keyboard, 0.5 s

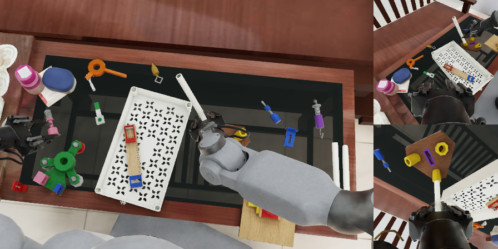R 40 1090 358, -12 77 62, -87 21 -44, 15. L -320 953 272, 44 82 36, 63 0 -78, 34. Camera 1193, 0 96 29, 100 0 0

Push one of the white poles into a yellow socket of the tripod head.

R> a1 r2 w1 z13
